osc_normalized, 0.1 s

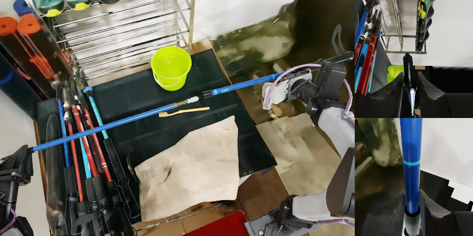R 392 -510 148, 86 2 -51, 51 -6 86, 19. L 456 321 153, 96 -28 -3, 3 1 100, 20. Camera 68 17 886, 39 -16 -91, -39 -92 0

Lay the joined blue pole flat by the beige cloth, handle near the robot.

[-0.001, 0.013, 0.005, 0.000, 0.000, 0.000, 1.00, 0.000, 0.000, 0.000, 0.000, 0.000, 0.000, 1.00]
